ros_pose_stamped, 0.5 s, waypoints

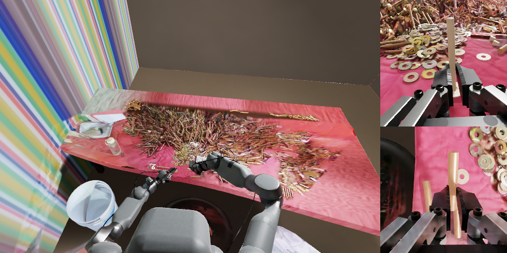R 627 -23 63, 28 36 -89, 96 -4 28, 11. L 640 101 35, 77 -60 -21, -61 -79 0, 7. Camera -46 -31 1287, 65 4 -76, 10 -100 3
right_pose: {position: {x: 0.6270, y: -0.0228, z: 0.0629}, orientation: {x: -0.685, y: -0.691, z: -0.230, w: 0.028}}
right_gripper: {position: 0.0114}
left_pose: {position: {x: 0.6400, y: 0.1011, z: 0.0347}, orientation: {x: 0.736, y: -0.252, z: 0.594, w: 0.204}}
left_gripper: {position: 0.0069}

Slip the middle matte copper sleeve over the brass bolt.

right_pose: {position: {x: 0.6266, y: 0.0249, z: 0.0934}, orientation: {x: -0.699, y: -0.535, z: -0.455, w: 0.137}}
right_gripper: {position: 0.0000}
left_pose: {position: {x: 0.6398, y: 0.1012, z: 0.0346}, orientation: {x: 0.736, y: -0.252, z: 0.594, w: 0.204}}
left_gripper: {position: 0.0000}
